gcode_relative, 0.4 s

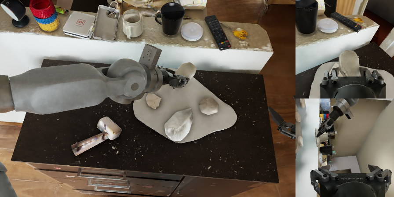R 379 -350 233, 76 60 24, -16 -18 97, 101. L 534 -103 132, 45 -58 -68, -63 -75 22, 56. Camera 81 24 862, 45 -1 -89, -3 -100 0

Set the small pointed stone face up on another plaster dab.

T1 G91 G1 X0.2 Y-0.3 Z-0.4 A0.0 B0.1 C0.1 S101.8
T2 G91 G1 X21.3 Y5.8 Z-36.5 A8.6 B-6.6 C-0.7 S14.6
